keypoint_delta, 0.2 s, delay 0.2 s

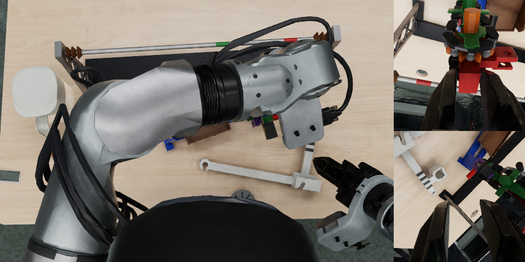R 191 652 69, -38 79 49, -72 -58 37, 27. L 97 590 186, -8 96 25, -95 0 -32, 20. Camera 821, 0 98 18, 100 0 0

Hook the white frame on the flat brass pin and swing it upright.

R477506525559523462524542463 L499500502517500507480500493
